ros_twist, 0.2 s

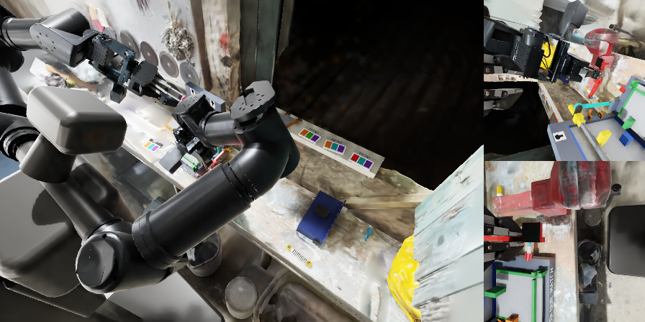R 362 -3 125, 17 1 -98, 0 100 1, 8. L 351 77 369, 40 -74 -54, 88 47 0, 20. Camera 12 -461 824, 48 41 -77, 65 -76 0

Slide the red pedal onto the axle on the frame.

right_twist: {linear: {x: 0.047, y: -0.003, z: -0.314}, angular: {x: -0.01, y: 0.00, z: 0.00}}
right_gripper: {position: 0.000}
left_twist: {linear: {x: 0.000, y: 0.000, z: 0.000}, angular: {x: 0.00, y: 0.00, z: 0.00}}
left_gripper: {position: 0.021}
